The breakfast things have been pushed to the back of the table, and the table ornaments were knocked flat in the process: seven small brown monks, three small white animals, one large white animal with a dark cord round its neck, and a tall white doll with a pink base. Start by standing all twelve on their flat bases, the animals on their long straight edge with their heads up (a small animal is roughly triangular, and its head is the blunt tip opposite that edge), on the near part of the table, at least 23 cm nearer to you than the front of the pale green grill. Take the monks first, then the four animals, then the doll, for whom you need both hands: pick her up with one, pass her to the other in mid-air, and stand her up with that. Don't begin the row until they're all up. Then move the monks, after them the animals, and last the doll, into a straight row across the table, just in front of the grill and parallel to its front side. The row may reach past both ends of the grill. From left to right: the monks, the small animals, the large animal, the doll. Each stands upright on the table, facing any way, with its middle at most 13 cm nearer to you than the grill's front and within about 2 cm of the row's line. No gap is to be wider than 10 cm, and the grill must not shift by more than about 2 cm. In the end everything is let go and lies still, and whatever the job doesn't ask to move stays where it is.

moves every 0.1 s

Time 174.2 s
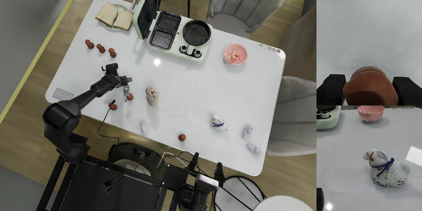C578 R555691235534531589593500464083 L447732334494594533598500519035

L501474511
L503473533502496502490
L505479553502494503490
L505486569503492503490
L504490574504492503490
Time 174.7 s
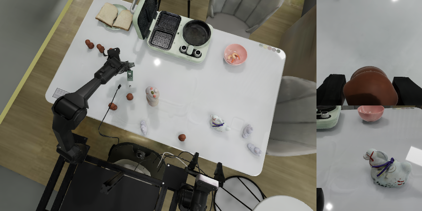C578 R555691235534531589593500464083 L451722353490593536597500526035

L502492568506493501490
L500492560507494500490
L499501546507495499490
L499508535507496499490
L499514520505497500490
